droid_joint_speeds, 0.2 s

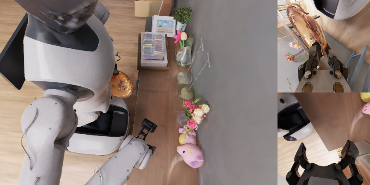R joints 9 -9 -24 -131 -21 -11 58, 280 -240 191, 11 23 -97, 91 -42 0, 121. L joints 136 -56 -92 -78 -159 44 28, 8 318 -43, 29 -64 -71, -13 71 -70, 8. Camera 270 -334 972, -5 44 -90, 99 11 0

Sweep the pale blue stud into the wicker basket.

[0.00, 0.00, 0.00, 0.00, 0.00, 0.00, 0.00, 0.00, 1.01, 0.11, -0.50, -1.16, -0.38, -0.46, 0.01, 1.00]
